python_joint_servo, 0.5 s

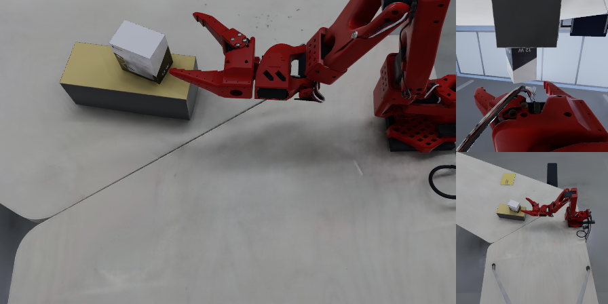R joints 4 11 55 -67 -88, 290 -33 109, 100 -8 0, 8 100 -1, 73. Camera 212 262 527, 5 -38 -92, -100 0 -5
arm.servo_j([0.076, 0.196, 0.965, -1.167, -1.537])
arm.gripper.move(0.073)

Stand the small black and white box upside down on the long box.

arm.servo_j([0.077, -0.111, 1.141, -0.956, -1.534])
